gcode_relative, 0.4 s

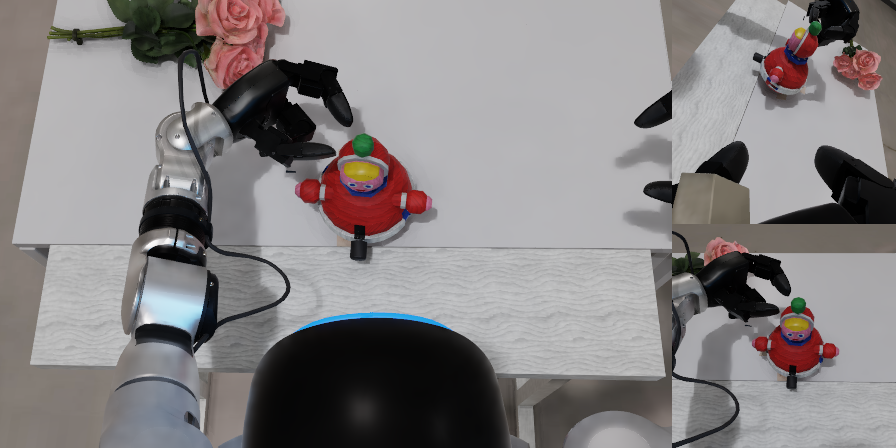R 299 -251 202, 13 83 -55, 89 14 43, 49, tips -12 47 129, -16 105 126, -48 36 55. L 352 38 164, -50 -87 0, 87 -50 3, 27, tips 18 66 124, 18 100 129, 51 47 52. Camera -1 2 845, 35 5 -93, -1 -100 -6

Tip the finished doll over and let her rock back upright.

T1 G91 G1 X0.0 Y0.0 Z0.0 A0.0 B0.0 C0.0 S54.4
T2 G91 G1 X-0.5 Y-0.1 Z-0.3 A0.1 B-0.1 C-0.1 S32.1
